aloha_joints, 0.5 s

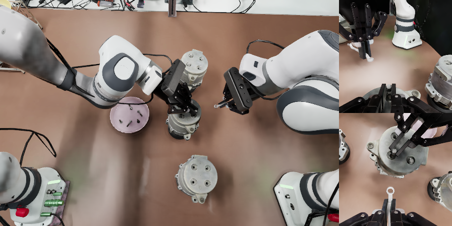R joints 62 -26 -16 -157 14 149 -78, 280 -179 230, 2 37 -93, 93 33 15, 7. L joints 17 42 -79 -130 -40 164 97, 258 -70 222, -36 -77 -53, -93 36 10, 13. Camera -2 20 838, 37 -1 -93, 2 -100 2
[0.289, 0.740, -1.385, -2.261, -0.693, 2.856, 1.692, 0.15, 1.075, -0.446, -0.286, -2.747, 0.239, 2.601, -1.354, 0.08]

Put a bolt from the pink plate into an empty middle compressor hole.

[0.280, 0.765, -1.372, -2.274, -0.695, 2.880, 1.717, 0.00, 1.075, -0.446, -0.286, -2.747, 0.239, 2.601, -1.354, 0.00]
